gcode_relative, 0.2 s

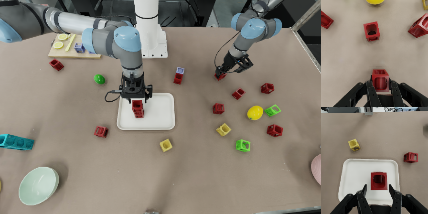R 510 -55 116, 20 -1 -98, -1 -100 1, 72. L 301 443 44, 0 1 -100, 43 -91 -1, 45. Camera 804 10 700, -41 7 -91, 5 100 5

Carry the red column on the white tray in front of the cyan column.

T1 G91 G1 X-9.0 Y-0.2 Z-7.8 A-0.1 B-6.1 C0.0 S71.5
T2 G91 G1 X0.0 Y0.0 Z10.1 A0.0 B0.0 C0.0 S5.2
